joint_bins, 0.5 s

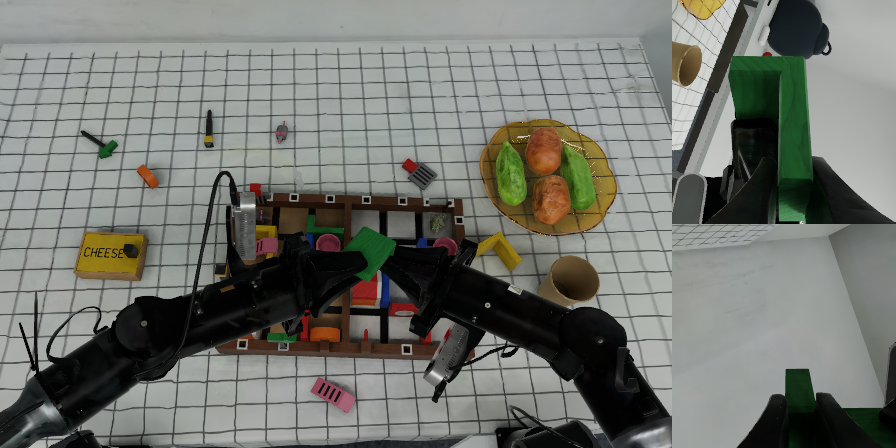R joints 16 51 -33 89 41 102, 214 -84 295, 52 82 -22, -75 57 34, 12. L joints -49 67 -51 -92 17 -11, 195 -38 329, 36 -90 -22, 35 -9 93, 12. Camera 0 -2 866, 42 -3 -91, -4 -100 2

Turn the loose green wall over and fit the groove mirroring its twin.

127 128 128 128 131 128 57 129 128 128 128 128 129 0
